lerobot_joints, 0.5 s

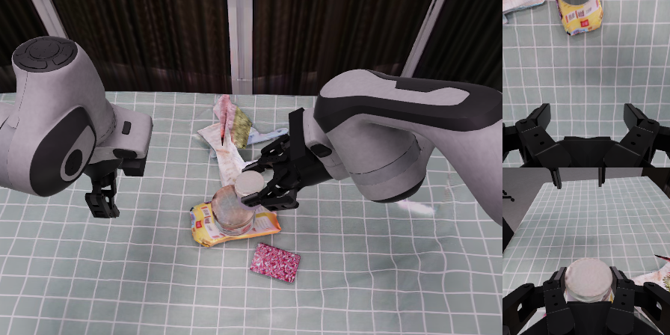R joints -64 30 70 -136 39 138 -164, 471 -53 159, -9 80 -60, 100 6 -6, 50. L joints -31 -7 21 -145 3 139 32, 442 174 170, 0 0 -100, -100 -1 0, 85. Camera 84 -80 887, 50 3 -86, 7 -100 0
{"right_j1.pos": -63.9, "right_j2.pos": 29.5, "right_j3.pos": 70.0, "right_j4.pos": -136.3, "right_j5.pos": 39.3, "right_j6.pos": 137.6, "right_j7.pos": -164.4, "right_grip.pos": 59, "left_j1.pos": -30.7, "left_j2.pos": -6.7, "left_j3.pos": 21.4, "left_j4.pos": -145.3, "left_j5.pos": 3.4, "left_j6.pos": 138.7, "left_j7.pos": 32.1, "left_grip.pos": 100}

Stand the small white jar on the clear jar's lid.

{"right_j1.pos": -66.6, "right_j2.pos": 42.6, "right_j3.pos": 73.2, "right_j4.pos": -136.7, "right_j5.pos": 33.1, "right_j6.pos": 142.6, "right_j7.pos": -165.6, "right_grip.pos": 12, "left_j1.pos": -30.7, "left_j2.pos": -6.7, "left_j3.pos": 21.4, "left_j4.pos": -145.3, "left_j5.pos": 3.4, "left_j6.pos": 138.7, "left_j7.pos": 32.1, "left_grip.pos": 100}
